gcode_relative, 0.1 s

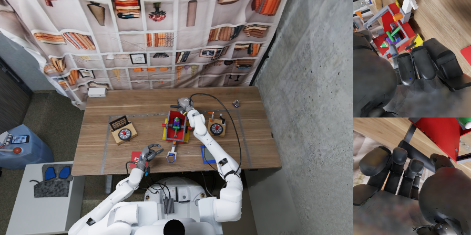R 724 -40 184, 27 22 -94, -96 18 -24, 17, tips -45 -145 237, -44 -172 236, -11 -127 173, 11 -126 167, 23 -134 140. L 423 87 153, 24 -91 -34, 75 39 -53, 37, tips -75 141 220, -73 189 222, -32 149 128, -13 151 125, 2 165 111. Camera -94 9 1419, 51 -2 -86, -4 -100 0

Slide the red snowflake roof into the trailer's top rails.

T1 G91 G1 X0.0 Y0.0 Z0.0 A0.0 B0.0 C0.0 S0.0
T2 G91 G1 X0.9 Y12.4 Z-7.6 A-0.5 B2.5 C2.1 S39.6
